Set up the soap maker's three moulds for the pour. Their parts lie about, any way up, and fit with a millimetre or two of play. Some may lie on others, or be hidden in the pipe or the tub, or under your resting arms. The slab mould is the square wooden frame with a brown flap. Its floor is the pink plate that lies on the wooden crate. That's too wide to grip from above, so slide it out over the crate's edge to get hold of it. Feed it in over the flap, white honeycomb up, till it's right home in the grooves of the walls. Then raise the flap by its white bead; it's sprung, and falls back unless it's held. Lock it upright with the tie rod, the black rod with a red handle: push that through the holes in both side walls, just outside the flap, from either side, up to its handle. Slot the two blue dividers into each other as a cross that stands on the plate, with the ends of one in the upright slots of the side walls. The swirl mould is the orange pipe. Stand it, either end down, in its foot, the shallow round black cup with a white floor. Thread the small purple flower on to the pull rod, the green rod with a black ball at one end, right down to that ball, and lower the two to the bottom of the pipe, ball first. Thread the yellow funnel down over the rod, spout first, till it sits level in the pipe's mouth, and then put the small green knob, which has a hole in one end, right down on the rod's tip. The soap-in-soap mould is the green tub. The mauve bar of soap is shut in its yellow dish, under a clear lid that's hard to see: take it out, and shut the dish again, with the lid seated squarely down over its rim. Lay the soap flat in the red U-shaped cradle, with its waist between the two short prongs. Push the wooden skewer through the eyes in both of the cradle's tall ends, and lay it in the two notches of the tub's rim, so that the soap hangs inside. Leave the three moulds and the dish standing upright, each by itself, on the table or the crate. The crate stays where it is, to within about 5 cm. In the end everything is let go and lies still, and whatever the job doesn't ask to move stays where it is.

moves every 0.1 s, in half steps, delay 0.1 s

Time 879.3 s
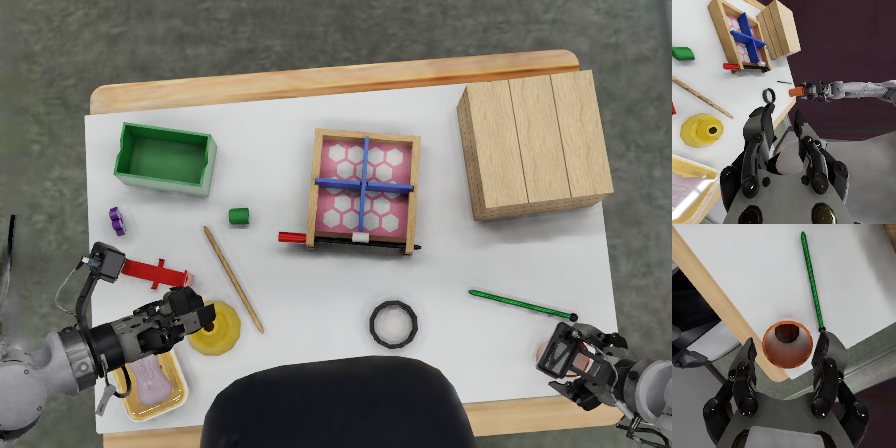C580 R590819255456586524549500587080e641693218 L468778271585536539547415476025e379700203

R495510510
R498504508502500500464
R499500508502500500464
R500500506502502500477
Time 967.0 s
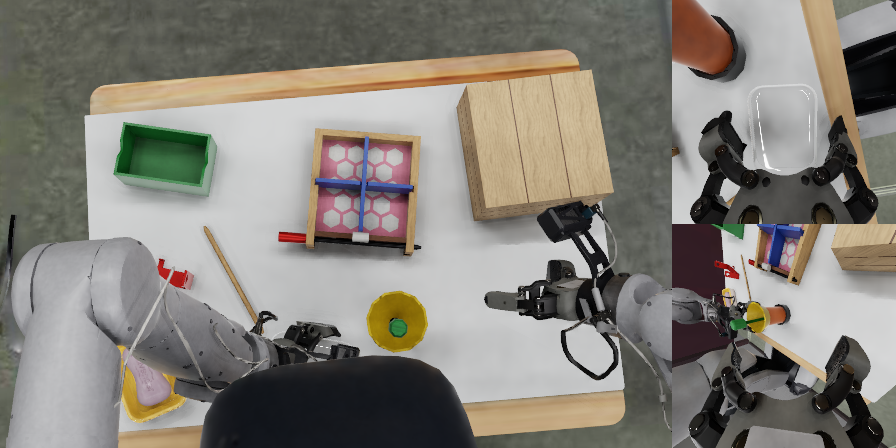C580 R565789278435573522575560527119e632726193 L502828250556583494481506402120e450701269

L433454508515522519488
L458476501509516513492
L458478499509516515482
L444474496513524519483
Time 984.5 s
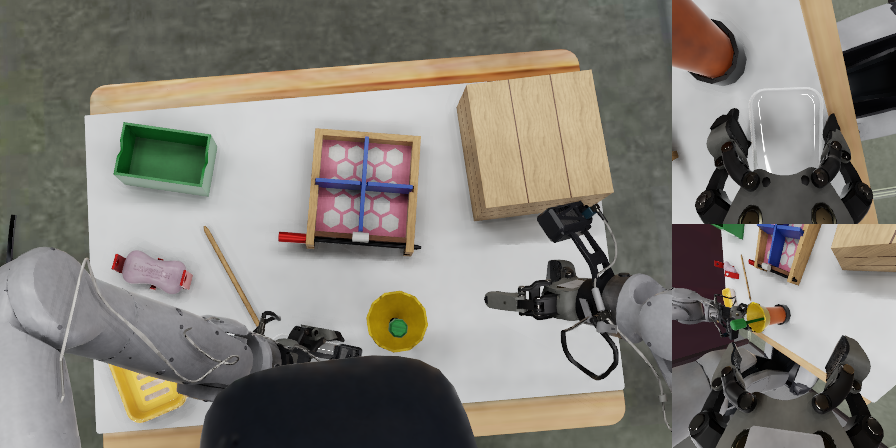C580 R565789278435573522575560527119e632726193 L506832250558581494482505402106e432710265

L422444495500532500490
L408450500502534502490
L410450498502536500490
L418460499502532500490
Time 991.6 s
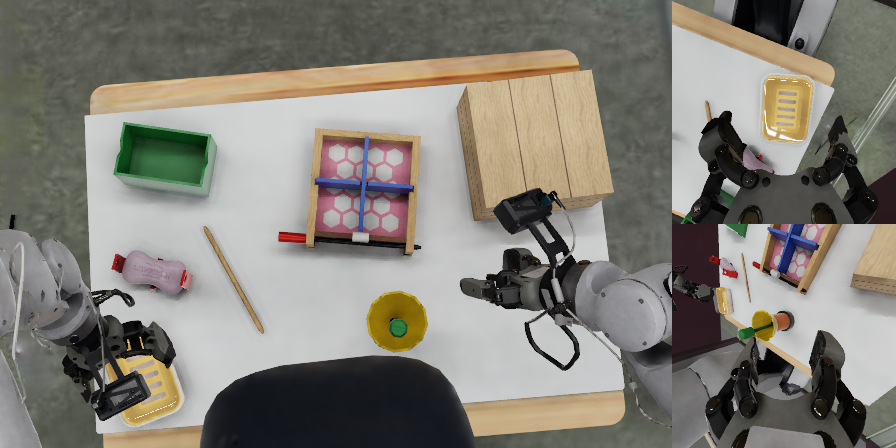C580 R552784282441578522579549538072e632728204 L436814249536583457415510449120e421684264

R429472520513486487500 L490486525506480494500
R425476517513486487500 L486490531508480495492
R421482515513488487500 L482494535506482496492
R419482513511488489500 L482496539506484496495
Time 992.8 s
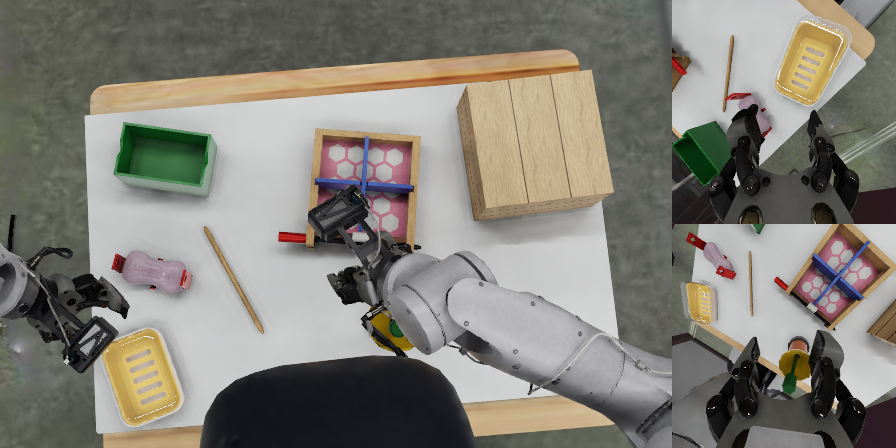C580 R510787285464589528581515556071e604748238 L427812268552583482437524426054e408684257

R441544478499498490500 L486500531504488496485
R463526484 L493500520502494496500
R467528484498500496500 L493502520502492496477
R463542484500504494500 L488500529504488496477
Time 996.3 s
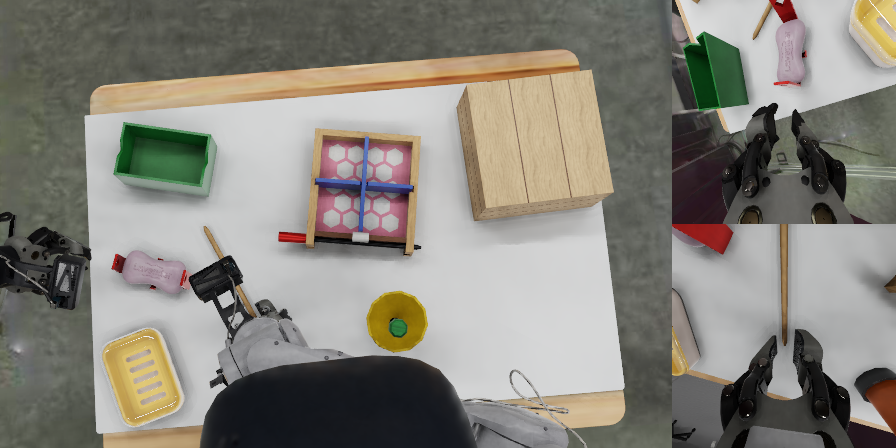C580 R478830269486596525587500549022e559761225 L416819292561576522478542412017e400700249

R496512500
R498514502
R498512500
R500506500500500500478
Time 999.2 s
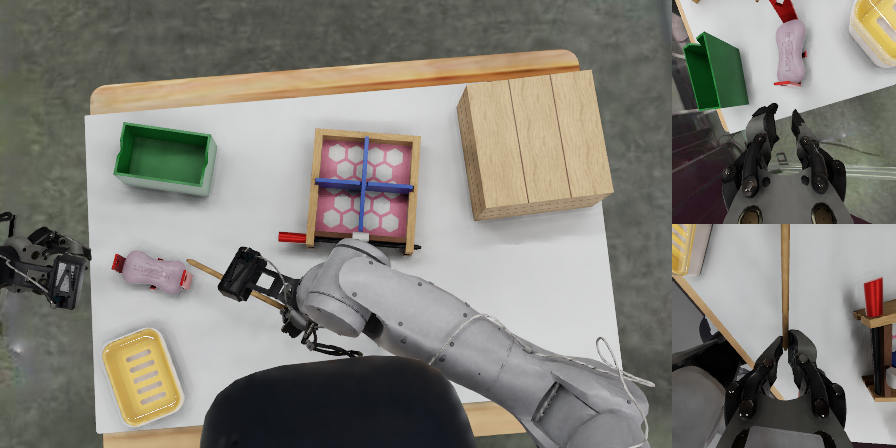C580 R492818272466594494541520589006e581756238 L416819292561576522478542412017e400700249

R513504513498490502494e516482527
R507506510498492502494e514482529
R511508509500488502494
R510510507498486502494
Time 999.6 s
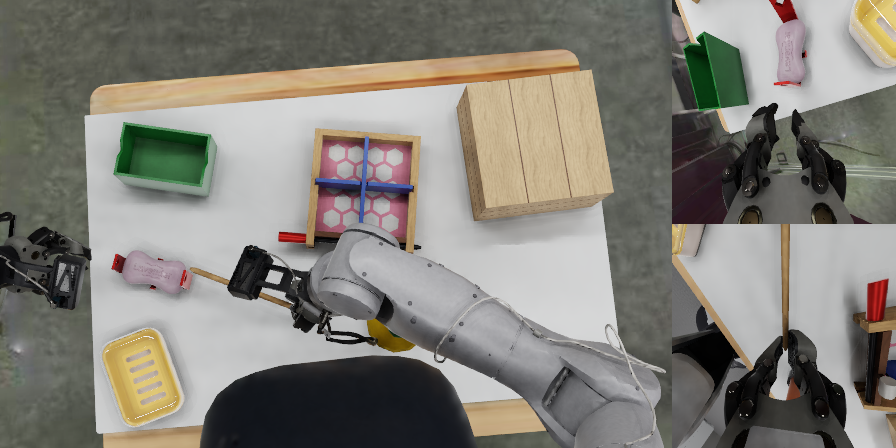C580 R494819273465593488532524592006e583754242 L416819292561576522478542412017e400700249

R510512505496486502494
R508510506498488502494
R504506504500492502494e505486522
Re505486518
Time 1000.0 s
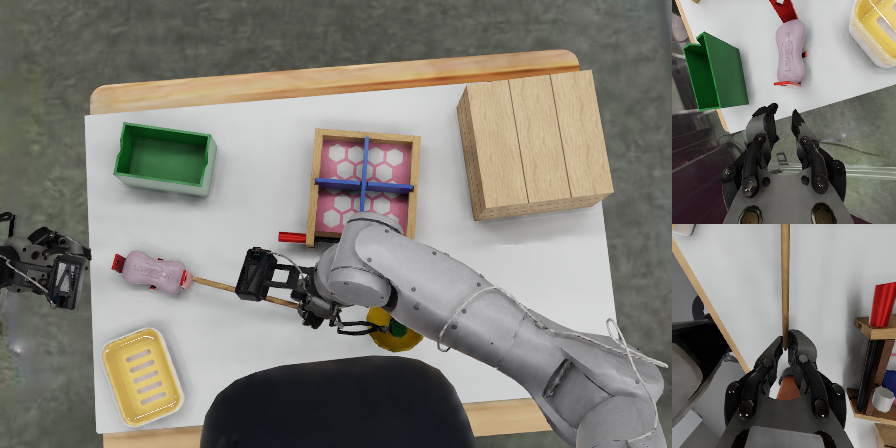C580 R495822273465592483523526594006e584753244 L416819292561576522478542412017e400700249

R506500506
R502498504
hold
hold
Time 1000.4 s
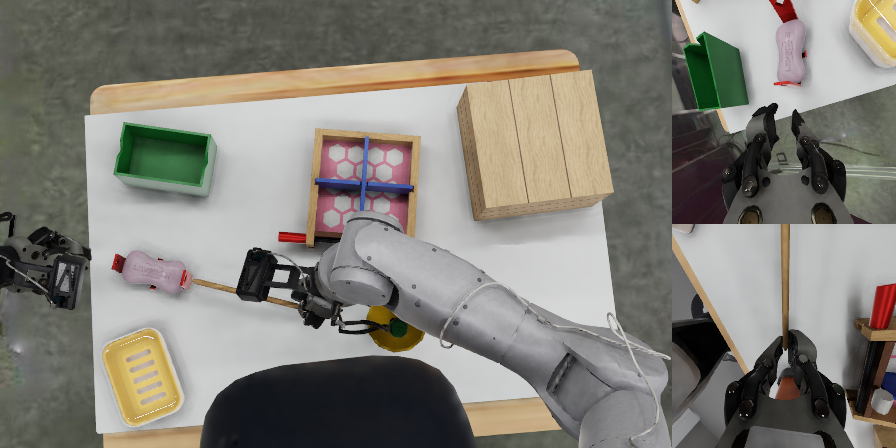C580 R496822274465592483522526594006e585751246 L416819292561576522478542412017e400700249

hold
R502500502500498500494
hold
hold
hold
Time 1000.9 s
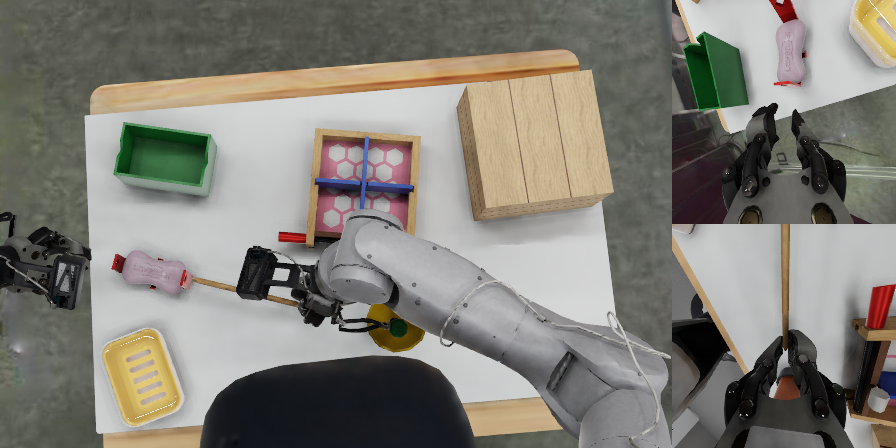C580 R496822274465592483522526594006e584751246 L416819292561576522478542412017e400700249

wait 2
R494498500
R488496501
R484496503
R482498503
R482500503
R484500503e489490519
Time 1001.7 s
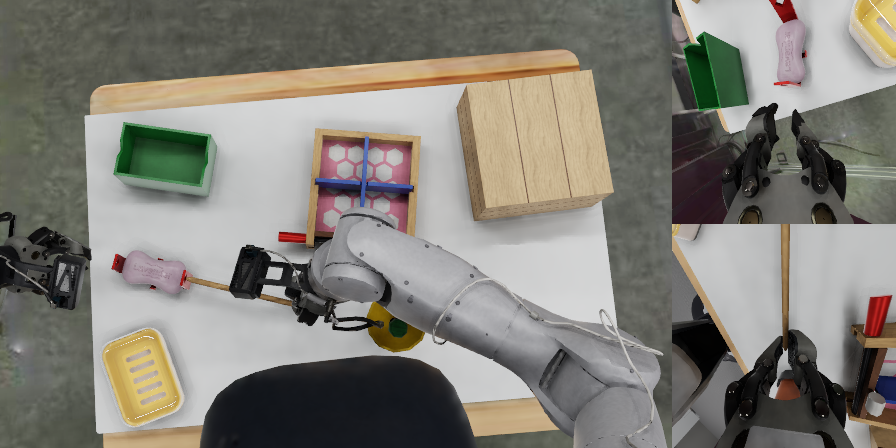C580 R493822274465592483522526594006e582751248 L416819292561576522478542412017e400700249

R488500503e493488520
R490498507
R486498505
R484498503
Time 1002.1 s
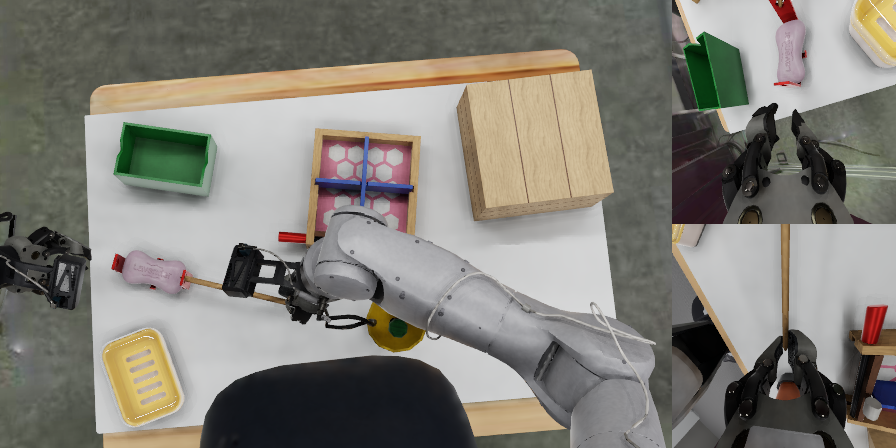C580 R491822275465592483522526594006e581750250 L416819292561576522478542412017e400700249

R488500501
R494500502
hold
hold
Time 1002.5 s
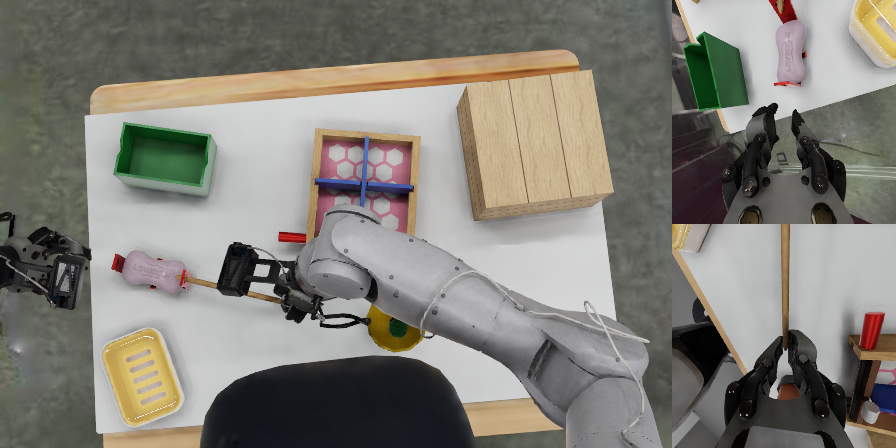C580 R490822275465592483522526594006e578750250 L416819292561576522478542412017e400700249

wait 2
R478498505 L506508502502498500500
R459498509 L512514505
R447498511 L514518503
R447498511 L514518505
R453498509 L512518505
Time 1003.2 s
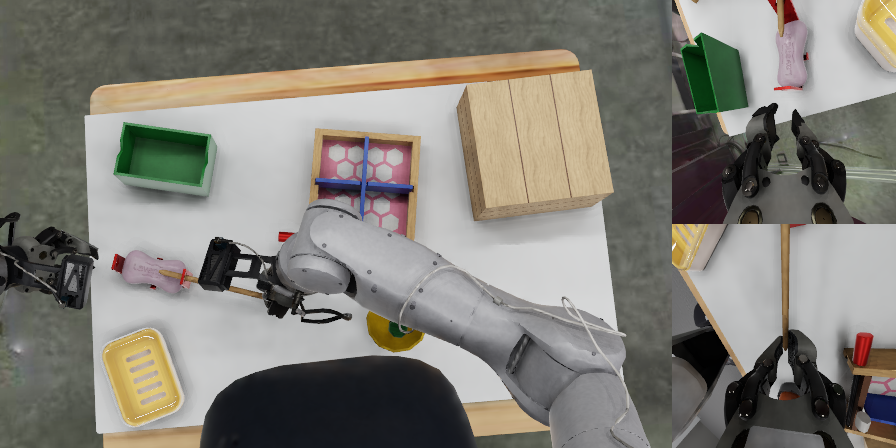C580 R481822278465592483522526594006e571749252 L419822293561576523479543412017e401702250

R459498507 L510514505
R468498506 L506512502500500498500
R482498503 L504508502
R486500503 L504506500
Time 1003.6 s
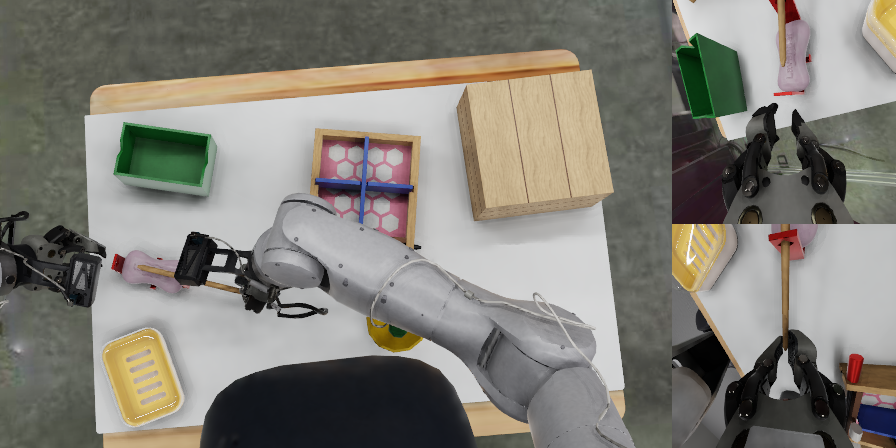C580 R475821279465592483522526594006e564748253 L420824293562575523479544412017e402705250

R484500503 L504506502
R482498503 L504506502
R484498501e485488511 L504506500
R486500503e485488511 L504504500
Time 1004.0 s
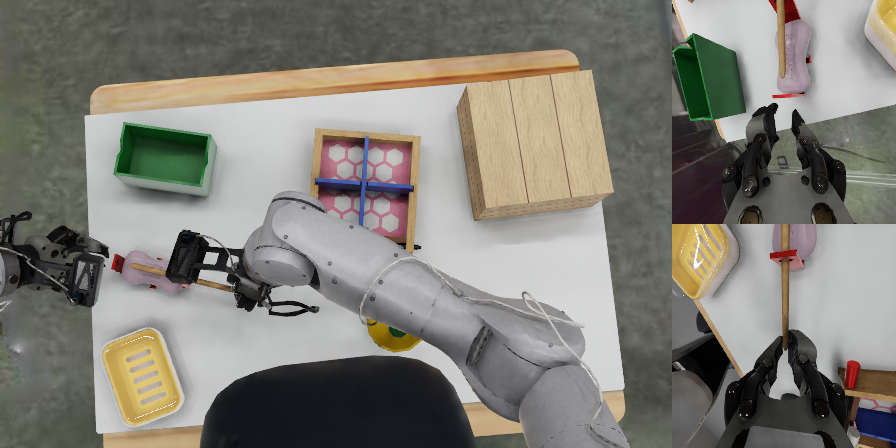C580 R472821279465592483522526594006e561747254 L421825294562575523479544412017e403706250

R488500505 L502506502
R488500503 L502506502
R492500499
hold
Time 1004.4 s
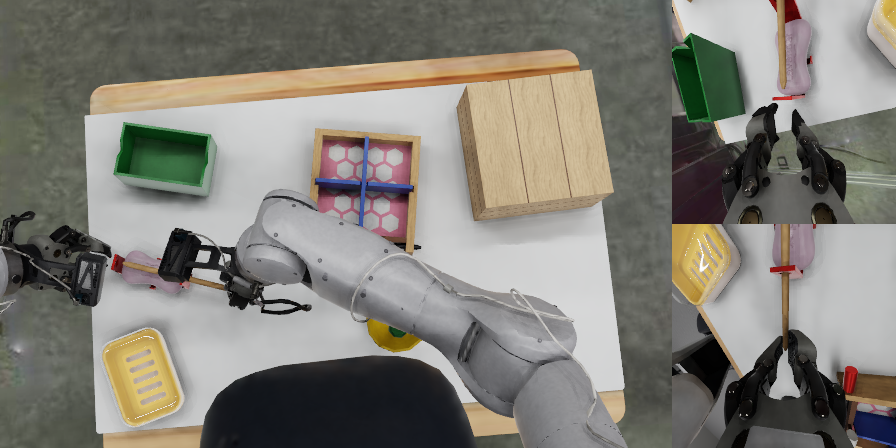C580 R470822280465592483522526594006e559745255 L422826294562575523479544412017e403707250

hold
hold
R494500502 L502502500
R490500501 L506506500
R484498503 L504506500
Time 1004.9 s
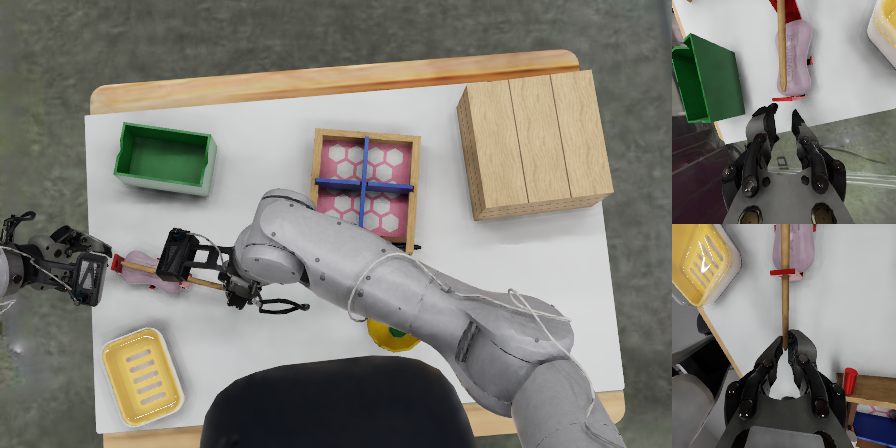C580 R469822280465592483522526594006e557745255 L422826294562575523479543412017e403707250

R480498505
R474498506
R474500506
R480500505
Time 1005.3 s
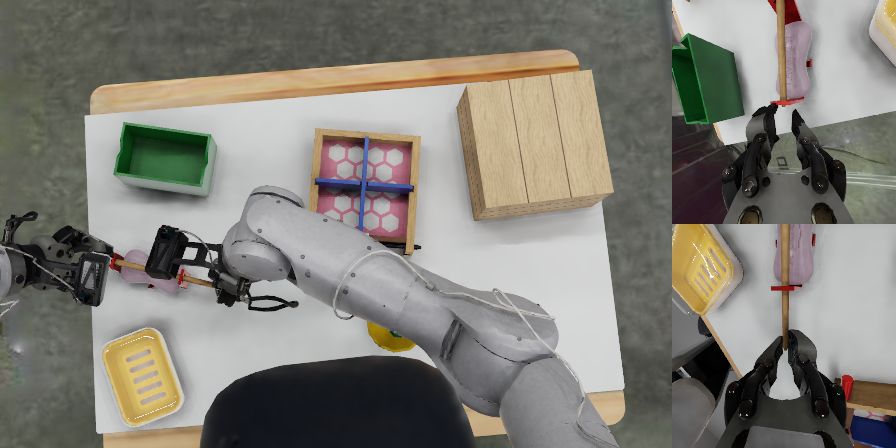C580 R465822281465592483522526594006e553744255 L422827294562575523479544412017e404708250

R482498503
R484498501
R484500501
R484500503
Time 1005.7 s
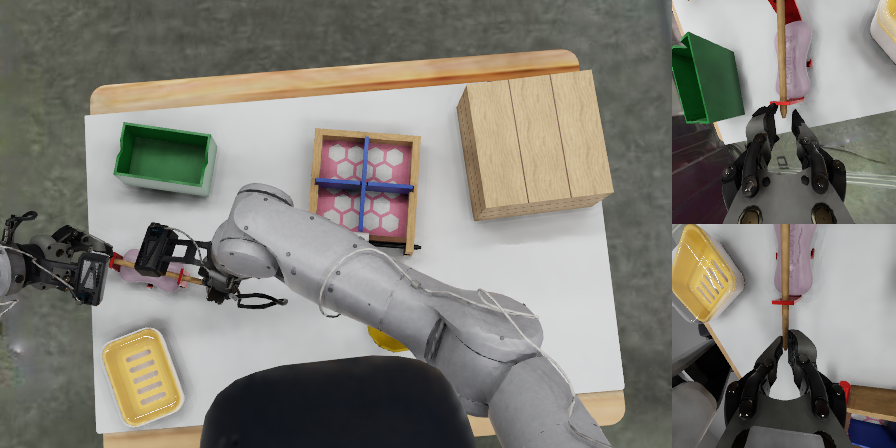C580 R461822282465592483522526594006e548742255 L422827294562575523479544412017e404708250

R484500503
R484500501
R490500499
R494500500
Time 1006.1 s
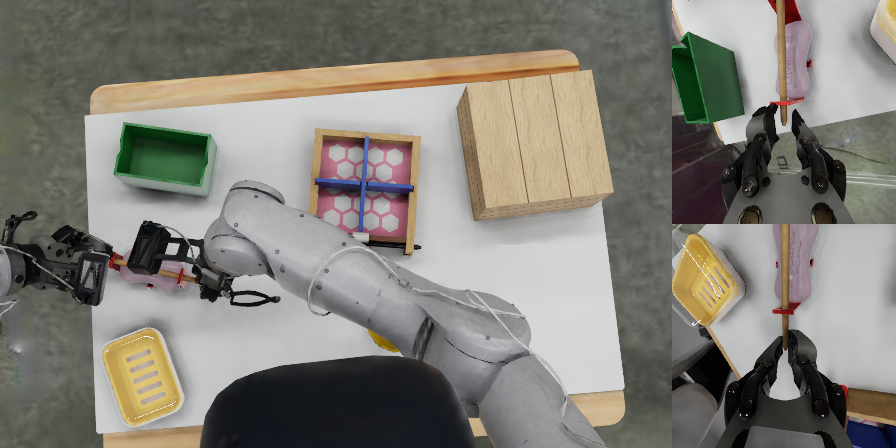C580 R460822282466592483522526594006e545740255 L422827294562575523479544412017e404708250

R496500498
R496500498
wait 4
R496500500500500500516 L502500498498500500507
R496500500500500500516 L502500498498500500507
R514460503500500502512 L488470495500500500505
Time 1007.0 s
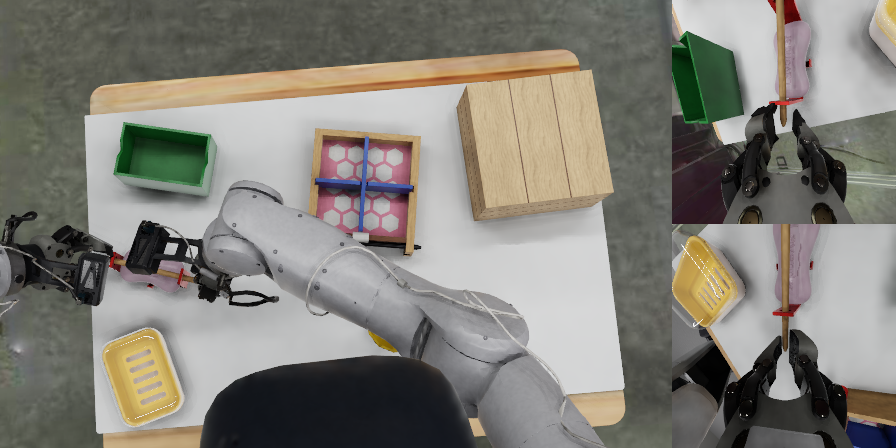C580 R459822282466592483522526594019e547741256 L422827294562575522480543412023e403706250

R533420510500502502500 L474442492
R553434517504506502500 L468438496502498504500
R565462518508508502500 L478448497502496506500
R569482510506508502500 L484454497500496506500
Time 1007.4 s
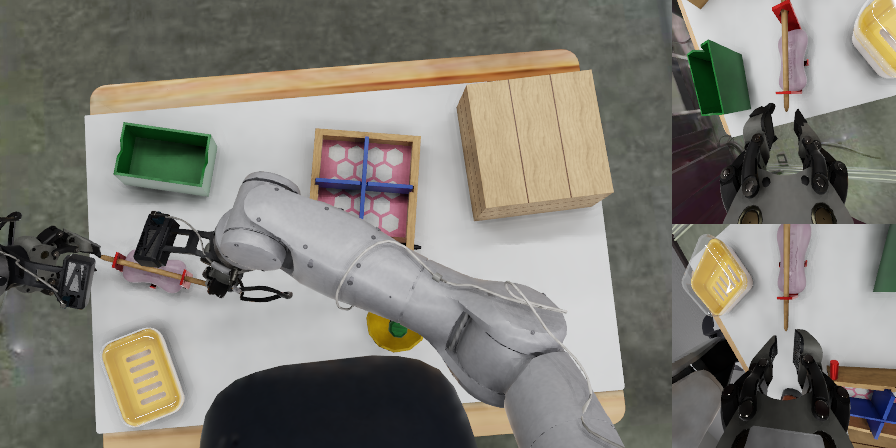C580 R466810284464592485524524594021e557742258 L419818292561576522479543412024e400697250

R569482510504508502500 L496464498499496512500
R571480511506510502500 L506472500499494516500
R569482510506510502500e582494501 L514474499499494516500
R572482509504508500500e580488501 L518484497499494516500
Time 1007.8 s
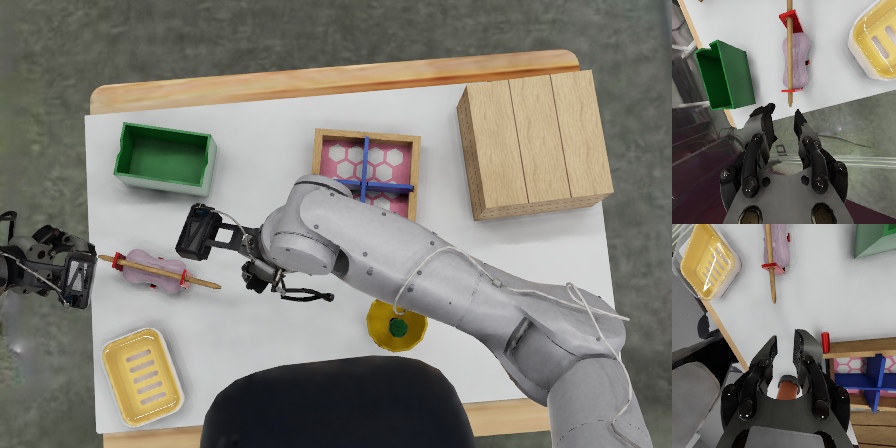C580 R479805286461592491529521593021e573744257 L419811292553581524479540411024e398686249

R575480515506508500500 L524490496499494516500
R569478514506508502500 L524492494497496516500
R569480512506510502500 L526494494497496516500
R571480511506510502500 L528498494499494516500
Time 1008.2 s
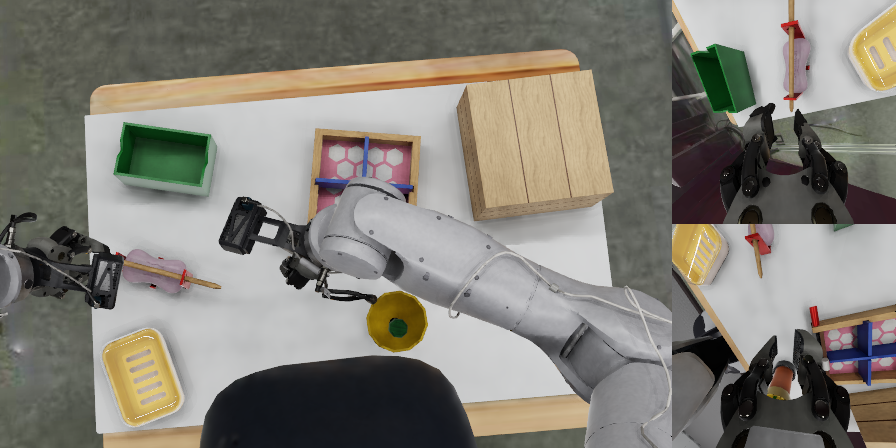C580 R493801288460591498534517593021e588742256 L424809291542587525478537410024e401678251

R569480510506508502500 L531500492499494516500
R571480513506510502500e569474484 L530500494499496516500
R571480513506510502500e569472482 L532500496499496516500
R573480513506508500500 L530502496499494516500
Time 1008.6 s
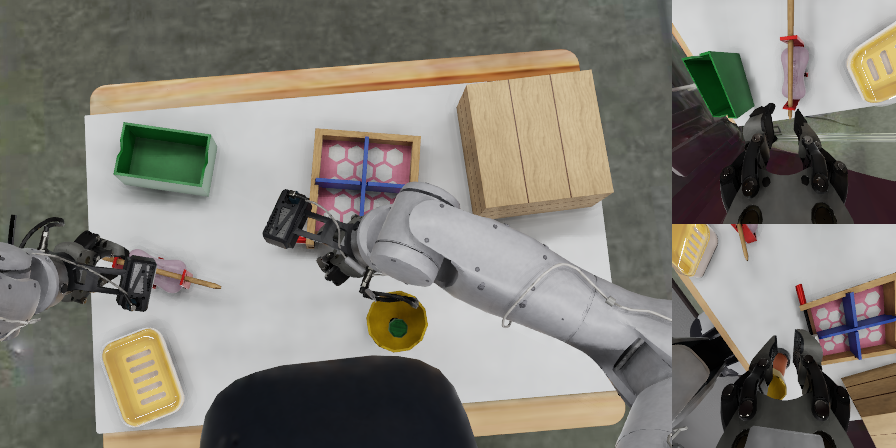C580 R506797290457590504539514591021e602739252 L430810289530592526477533408024e405674254

R569478512506510500500 L526508496499494516500
R571478511506510500500 L524514498499496516500
R569480510504508502500 L522518495497496514500
R571480513506508502500 L520524495497496514500
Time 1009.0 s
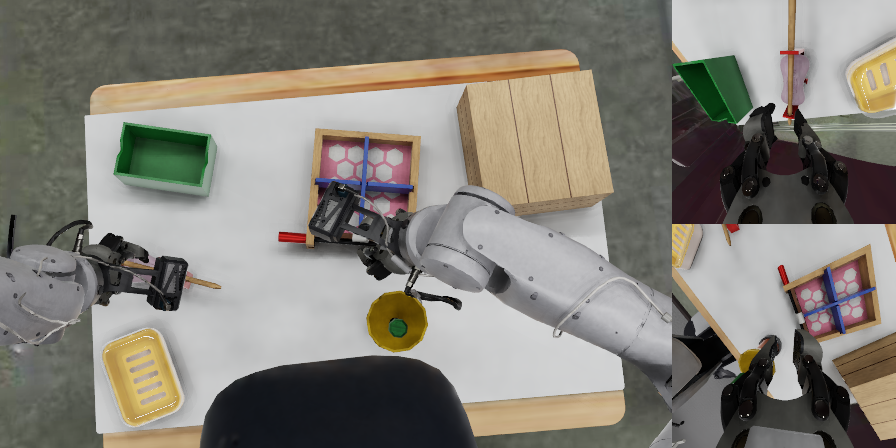C580 R519792293457590510544511589021e614734247 L435812289518595526478530407024e411674258

R573480513506510502500 L514528495499494518500
R571480511506510500500 L514530497499494516500
R571480511506510500500 L510518497498498508500
R570480508506508502500 L500506502
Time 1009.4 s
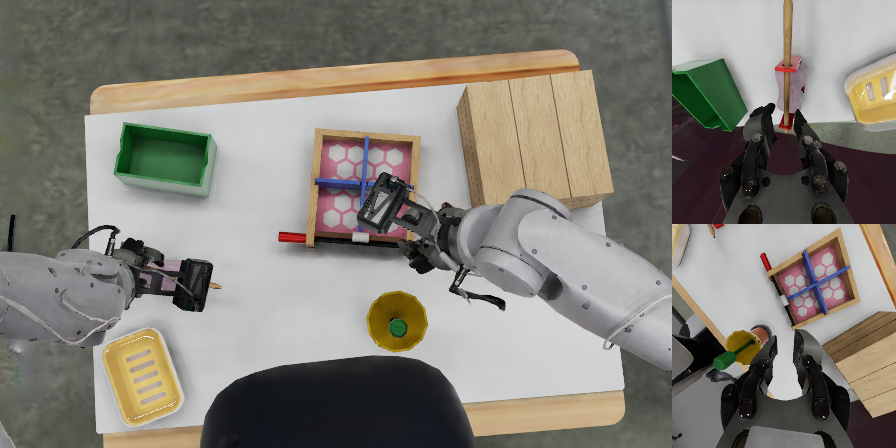C580 R533788295456588517549508587021e624727240 L438817288508596526478527406024e416678262

R567482510504508500500 L494500506
R546490507502506498500 L496500504
R536490506502506500500 L496500502
R532490502502504502500 L496500502
